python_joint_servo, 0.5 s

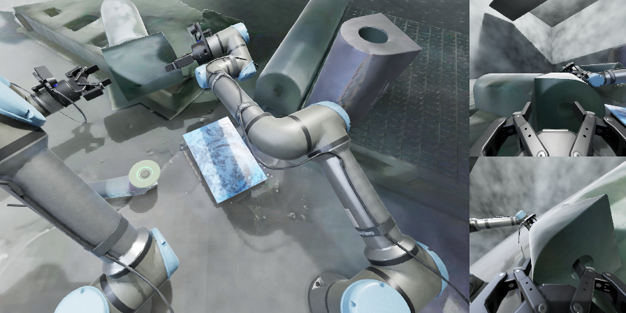R joints -63 -164 -25 -52 163 -26, 763 234 203, -29 93 -24, 84 13 -53, 88. L joints -45 -129 -79 -147 1 175, 718 450 216, 68 -74 2, -74 -68 -2, 88. Camera 72 2 745, 49 -3 -87, -2 -100 2
right.servo_j([-1.092, -2.861, -0.431, -0.899, 2.851, -0.458])
right.gripper.move(0.088)
left.servo_j([-0.787, -2.244, -1.379, -2.562, 0.024, 3.057])
left.gripper.move(0.088)

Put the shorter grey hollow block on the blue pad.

right.gripper.move(0.087)
left.servo_j([-0.811, -2.217, -1.382, -1.912, 0.273, 2.395])
left.gripper.move(0.087)
